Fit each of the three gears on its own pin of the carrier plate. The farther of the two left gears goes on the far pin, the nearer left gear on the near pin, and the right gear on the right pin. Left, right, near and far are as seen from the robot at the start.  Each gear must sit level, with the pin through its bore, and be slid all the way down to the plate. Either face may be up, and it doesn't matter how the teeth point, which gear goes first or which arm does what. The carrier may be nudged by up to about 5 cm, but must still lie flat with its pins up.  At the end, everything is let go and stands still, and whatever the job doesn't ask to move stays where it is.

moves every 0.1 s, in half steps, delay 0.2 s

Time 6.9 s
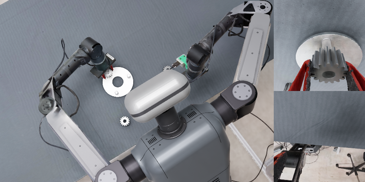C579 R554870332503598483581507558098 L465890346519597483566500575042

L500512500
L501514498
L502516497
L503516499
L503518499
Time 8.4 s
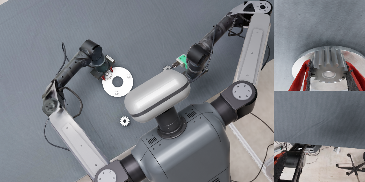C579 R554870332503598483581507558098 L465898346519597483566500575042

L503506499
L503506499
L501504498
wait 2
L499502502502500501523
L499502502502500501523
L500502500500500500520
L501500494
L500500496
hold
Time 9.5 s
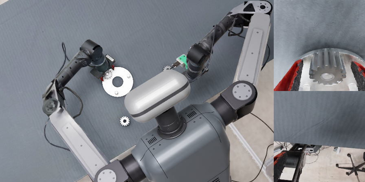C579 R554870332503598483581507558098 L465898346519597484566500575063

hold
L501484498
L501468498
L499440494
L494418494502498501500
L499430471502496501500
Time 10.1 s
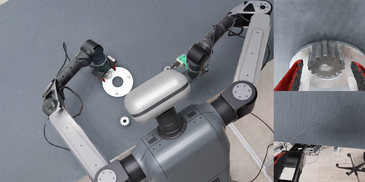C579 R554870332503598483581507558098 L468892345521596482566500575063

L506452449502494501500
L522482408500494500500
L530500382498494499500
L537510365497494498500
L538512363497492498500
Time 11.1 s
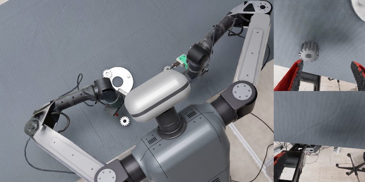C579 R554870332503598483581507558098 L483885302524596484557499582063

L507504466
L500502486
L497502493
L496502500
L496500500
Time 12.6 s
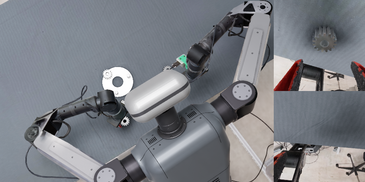C579 R554870332503598483581507558098 L485886295525596485554499584063

L500558493498478499500
L504556490497486498500
L504546490497494498500
L505532496
L505522496
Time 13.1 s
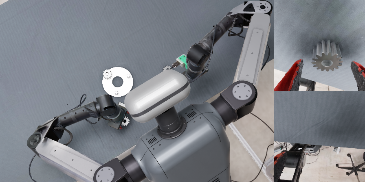C579 R554870332503598483581507558098 L484897294526596488543500590063

L504510498499500497460
L504504498499500497460
L503502499498500499460
L503502499498500499460
L502502501498500499460
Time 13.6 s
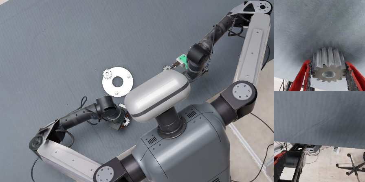C579 R554870332503598483581507558098 L485900294526596488543499590042

L502502501498500499460
hold
hold
hold
hold
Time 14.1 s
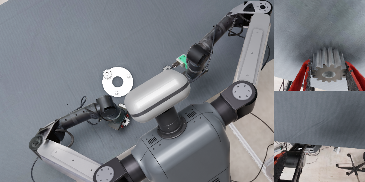C579 R554870332503598483581507558098 L485900294527596488543500590042

L500488500
L500474500
L501442503
L498416511
L489422538504502500490
L483438562506502501490
L477462594506502501490
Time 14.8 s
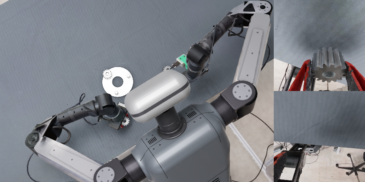C579 R554870332503598483581507558098 L484888294527595485542502591042

L472478614
L472490614
L478492604
L487506579
L493516561
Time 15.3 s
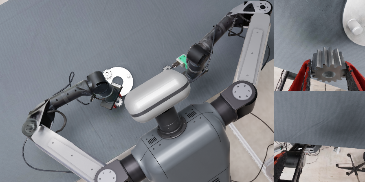C579 R554870332503598483581507558098 L476885317526596487543501590042

L502518532
L509518512
L511510502
L509502501
L506496501
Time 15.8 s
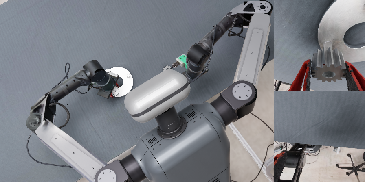C579 R554870332503598483581507558098 L474890325526596487542501591042

L505494503
L505494503
L505494503
L505494503
L503496502
hold
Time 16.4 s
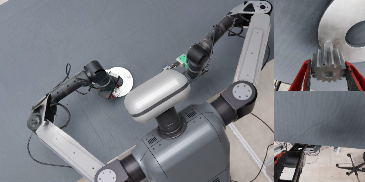C579 R554870332503598483581507558098 L475890325526596487542501591042

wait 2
L503500499
L504502498
L503506499
L503508499
L501512498
L501514498
L501514498
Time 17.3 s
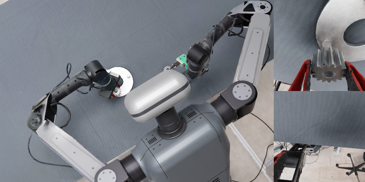C579 R554870332503598483581507558098 L475890325526596488543500590042

L501514498
L501518498
L501522498
L501522498
L501522498
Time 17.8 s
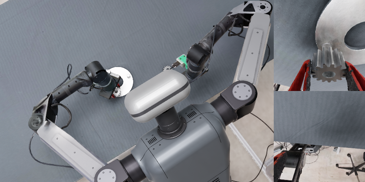C579 R554870332503598483581507558098 L475893325526596488543500590042

L502522497
L502522497
L502516497
L501514498
L501508498
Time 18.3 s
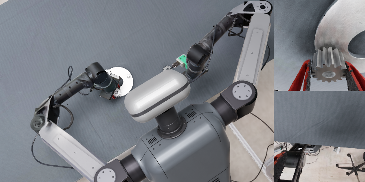C579 R554870332503598483581507558098 L475897325526596488543500590042

L501506498
L501504498
L501504498
L501504498
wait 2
R489504510498502499466 L500502500500500500523
R477510519499506497466 L500500500500500500523
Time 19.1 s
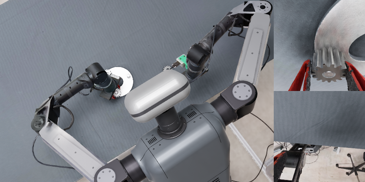C579 R554870332503598483581507558098 L475897325526596487543500590042

R451524540499512494478 L500484500500500500520
R429534555495514492495 L498470499
R420544561494516491500 L496436500
R421548555494518491500 L492410502
R438548539494516491500 L475410491
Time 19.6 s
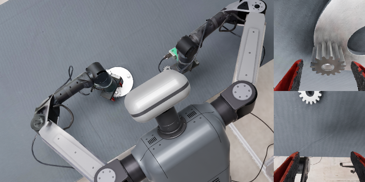C579 R543876344506598481587504548064 L477892325528595487543500590063

R451546526494514491500 L459426479
R467534512494510494500 L430456450
R476524504495508497500 L409478430
R489512498 L398490418
R496506495 L401496417496494502500
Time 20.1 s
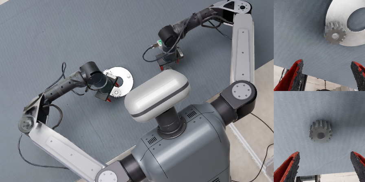C579 R532885352509597477593500537064 L469877318527595488545498589063

R499502494 L417498430497494501500
R499502494 L431498441499494502500
R500502496 L451498458
R500502496 L467500470
L482500484
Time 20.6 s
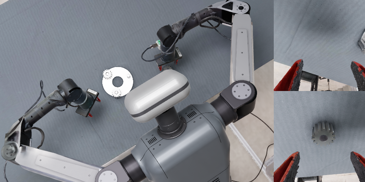C579 R532886352509597477593500537064 L452876303527596488543499590063

L492500490
L494500494
L496500495
L496500495
L496500495
L498500496
hold
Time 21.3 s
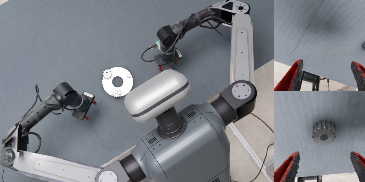C579 R532886352509597476593500537064 L450876302527596489543499590063

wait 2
R500512500500506500500
R502524501500512500500
R503546502501516498500
R506560501501518498500
R507560497498512499500
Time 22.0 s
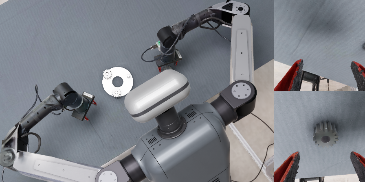C579 R531889352507597476595501532064 L450876302527596489543499590063

R506550494
R504536498
R500524500
R500512500501500498460
R499506502503500499460
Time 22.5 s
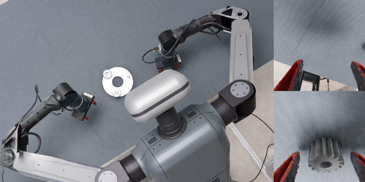C579 R532900351507596474597500526057 L450876302527596488543499590063

R498502503502500501460
R498502503502500501460
R500502504502500501460
R500502504502500501460
R500502504
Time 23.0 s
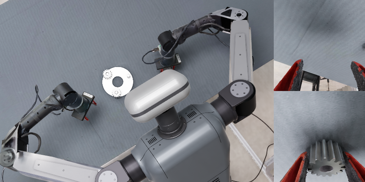C579 R532900351507596474597500526042 L450876302527596488543499590063

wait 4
R499484502
R499468502
R491436499
R484408499
R448418496
R417440493
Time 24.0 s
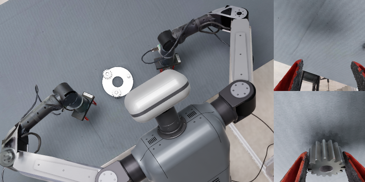C579 R530892350506596474597501526042 L450876302527596488543499590063

R378466476
R354478466497494501490
R353484461497494501490
R365484456498492499490
R392494461498494499490
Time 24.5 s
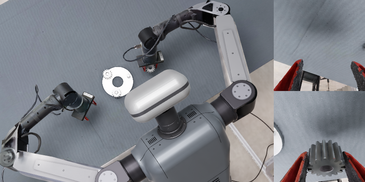C579 R505887349506597475597500524042 L450876302527596488543499590063

R413502465497494501490
R453510473498494499490
R481516481
R497508486
R502500489
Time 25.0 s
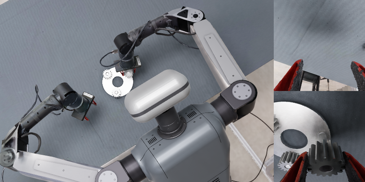C579 R488890344505597476597501525042 L450876302527596488543499590063

R503494492
R501492494
R501492494
R501492494
R500492496
R501494498
R500494500
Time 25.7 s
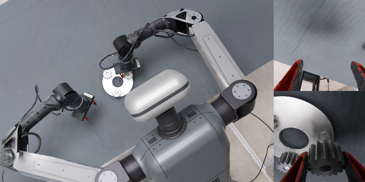C579 R488890343506597475597500526042 L450876302527596488543499590063

hold
hold
hold
hold
hold
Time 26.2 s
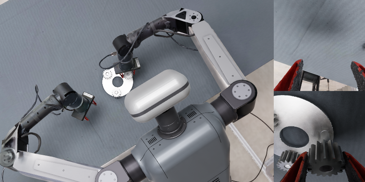C579 R488890343506597475597500526042 L450876302527596488543499590063

R501502506
R504502509
R503506507
R501510503
R500514500
R502516501
R503516499
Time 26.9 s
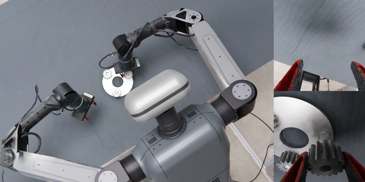C579 R488890344507597475596500526042 L450876302527596488543499590063

R501516498
R501520498
R501522498
R501524498
R501524498
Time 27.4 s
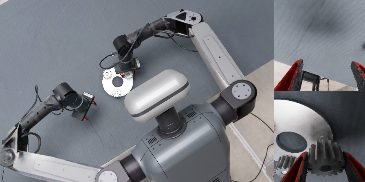C579 R489893344507597475596500526042 L450876302527596488543499590063

R501524498
R501524498
R501520498
R502516497
R501510498
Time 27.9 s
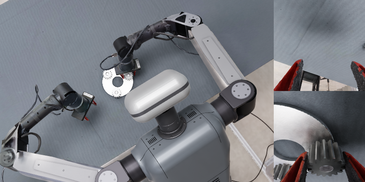C579 R489897344507597475597500526042 L450876302527596488543499590063

R501508498
R501506498
R501504498
R501504498
R501504498
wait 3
R499502502500500500522
R499502502500500500522
R500502500499500502520
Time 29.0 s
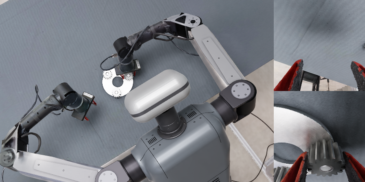C579 R488898344507597475596500526051 L450876302527596488543499590063

hold
hold
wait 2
R502482501
R502464501
R502428501
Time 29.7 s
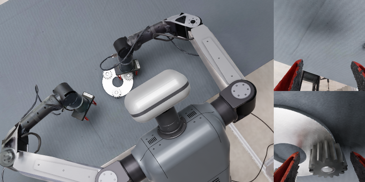C579 R488897343506596474596501527063 L450876302527596488543499590063

R501400510
R522404521
R542420531
R563452534
R572476535
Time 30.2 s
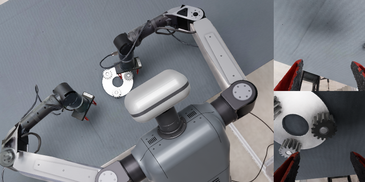C579 R493880343506596474596502528063 L450876302527596488543499590063

R560490528
R544494520
R523496512
R510496506
R504496505
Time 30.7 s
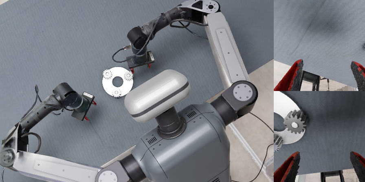C579 R503878347506597474596502528063 L450876302527596488543499590063

R502496504
R502496504
R501498503
hold
hold
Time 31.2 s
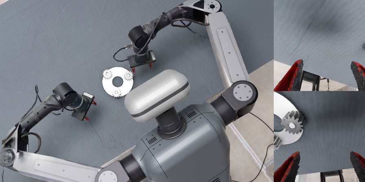C579 R503877347506597474596501527063 L450876302527596488543499590063

hold
hold
hold
hold
hold
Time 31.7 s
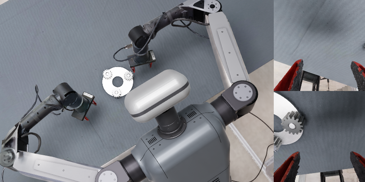C579 R503877347506597475596501527063 L450876302527596488543499590063

hold
hold
hold
hold
hold
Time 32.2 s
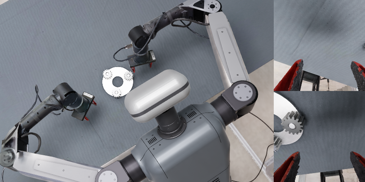C579 R503877347506597475596501527063 L450876302527596488543499590063

done
